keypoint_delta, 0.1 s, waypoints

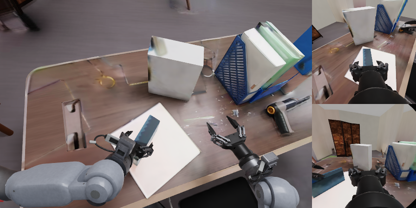R 310 623 282, -31 28 91, 94 -3 33, 90. L 21 708 230, 34 71 62, 88 0 -48, 90. Camera 853, 10 87 48, 99 -11 0

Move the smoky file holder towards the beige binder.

L505524502502498503501498501
